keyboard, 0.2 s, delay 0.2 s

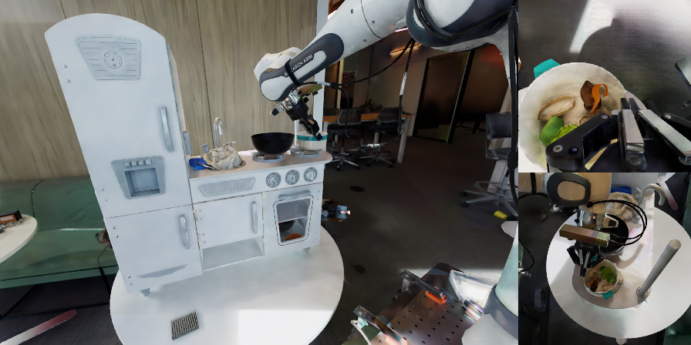R 225 138 806, 63 77 10, 16 0 -99, 6. Camera 220, -1 32 95, 100 4 0

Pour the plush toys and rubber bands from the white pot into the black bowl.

> r14 x6
